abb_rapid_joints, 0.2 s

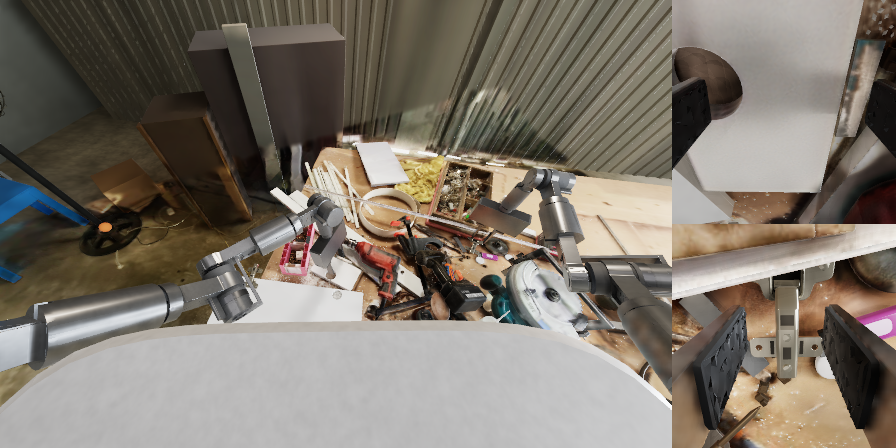R joints 151 -59 -107 -36 30 96 18, 583 -594 68, 1 0 -100, -56 -83 -1, 37. L joints -125 -114 142 -48 -26 82 -113, 490 -9 36, -10 -18 -98, 87 -49 0, 78. Torso joints 428. Base. Camera 62 1 833, 61 -1 -79, -1 -100 0
T_ROB_R: MoveAbsJ [150.8,-59.2,-106.9,-35.7,30.0,95.7,18.2], vmax, fine, tool0;
T_ROB_R: g_MoveTo 37.3;
T_ROB_L: MoveAbsJ [-125.4,-113.5,141.9,-47.6,-25.9,82.0,-113.2], vmax, fine, tool0;
T_ROB_L: g_MoveTo 77.5;
Set_torso [428.0];
Set_base [0.0,0.0,0.0];

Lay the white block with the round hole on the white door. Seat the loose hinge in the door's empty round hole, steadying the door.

T_ROB_R: MoveAbsJ [150.2,-60.0,-107.3,-32.3,30.0,92.0,17.4], vmax, fine, tool0;
T_ROB_R: g_MoveTo 35.6;
T_ROB_L: MoveAbsJ [-125.4,-113.7,142.3,-45.0,-26.0,79.9,-112.9], vmax, fine, tool0;
T_ROB_L: g_MoveTo 76.0;
Set_base [-0.1,0.0,0.0];
